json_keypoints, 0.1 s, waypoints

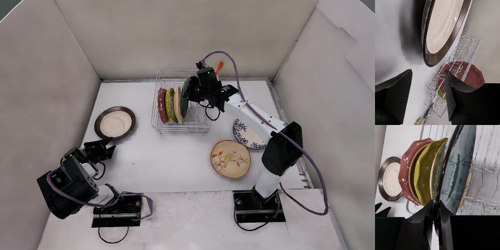R 421 -1 243, 68 48 -54, 21 -85 -49, 7. L 280 381 56, 87 -5 -49, 50 7 87, 47. Camera -105 8 852, 52 -2 -86, -3 -100 0
{"right": {"points": [339.0, -59.1, 308.0, 418.4, 10.6, 249.4, 424.0, -12.4, 236.0]}, "left": {"points": [176.0, 386.7, 115.8, 296.8, 383.3, 85.4, 263.4, 378.7, 27.4]}}

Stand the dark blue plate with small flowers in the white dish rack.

{"right": {"points": [334.2, -58.0, 308.3, 415.6, 8.5, 249.6, 420.2, -8.5, 240.1]}, "left": {"points": [176.5, 387.3, 115.8, 297.3, 383.1, 85.4, 263.9, 378.2, 27.4]}}
